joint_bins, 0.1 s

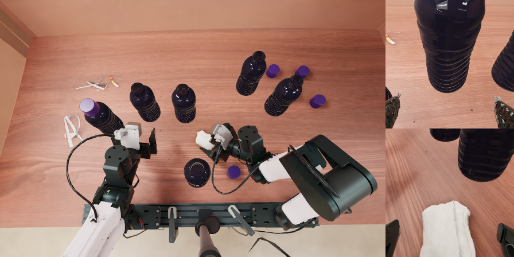R joints 30 102 16 53 -25 -16, 261 -21 42, 45 75 -49, 85 -52 0, 91. L joints -10 47 3 19 -3 0, 276 213 110, 90 -10 -42, -12 -99 0, 91. Camera 58 28 787, 31 1 -95, -2 -100 -2

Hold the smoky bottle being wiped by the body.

128 128 128 128 128 128 255 128 137 127 139 128 129 255
